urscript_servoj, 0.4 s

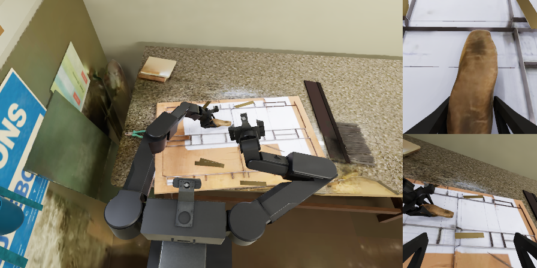R joints -90 55 83 -138 -36 -65 82, 423 -225 293, 93 -1 -38, 10 -95 28, 100. L joints 80 4 -99 20 76 -55 -23, 616 -103 33, 11 -70 -70, -99 -16 -1, 47. Camera -184 -46 1088, 56 1 -83, 5 -100 2
servoj([-1.5741, 0.9587, 1.4424, -2.4133, -0.6240, -1.1371, 1.4327]) # right
rq_move(1) # right
servoj([1.3993, 0.0724, -1.7307, 0.3429, 1.3324, -0.9577, -0.3940]) # left
rq_move(134) # left

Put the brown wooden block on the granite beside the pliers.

rq_move(2) # right
servoj([1.4394, 0.0313, -1.7134, 0.4409, 1.3943, -0.9236, -0.4846]) # left
rq_move(247) # left
